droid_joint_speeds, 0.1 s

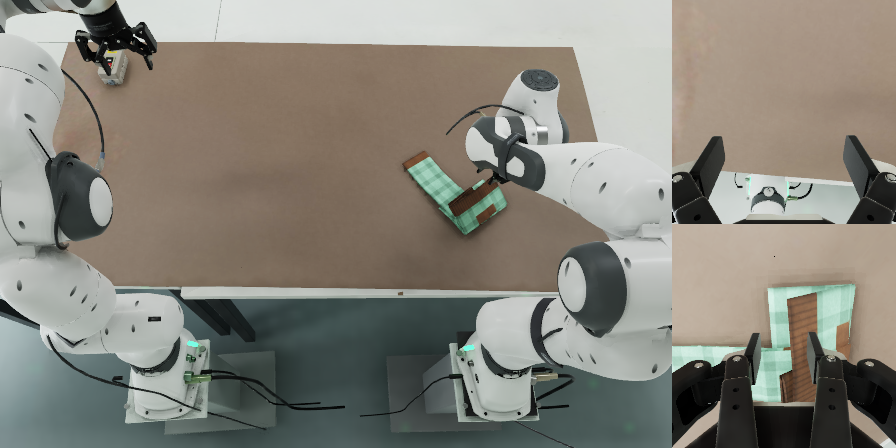R joints 1 -18 1 -149 0 131 57, 411 -391 89, -1 0 -100, -82 -57 1, 39. L joints -2 1 2 -93 -2 88 -5, 540 444 311, -11 -4 -99, 15 -99 2, 88. Camera -195 -14 1123, 41 0 -91, 1 -100 0

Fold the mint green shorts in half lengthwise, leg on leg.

[0.00, 0.08, 0.00, -0.04, 0.00, 0.12, 0.00, 0.56, 0.00, 0.00, 0.00, 0.00, 0.00, 0.00, 0.00, 0.00]
